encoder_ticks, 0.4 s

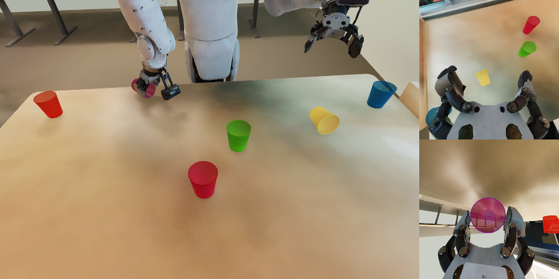R joints -158 93 101 -112 50 15 30, 164 -249 35, -32 -34 -88, 74 -68 -1, 78. L joints 108 -80 -123 -134 51 -30 -60, 361 343 249, 81 -23 -54, -28 -96 -1, 120. Camera 992 1 552, -71 -1 -70, 2 100 -3
256,3107,3201,769,2618,2219,2392,78,3282,1134,651,520,2623,1705,1367,120

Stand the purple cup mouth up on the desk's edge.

323,3098,3208,710,2622,2217,2400,55,3282,1134,651,520,2623,1705,1367,120
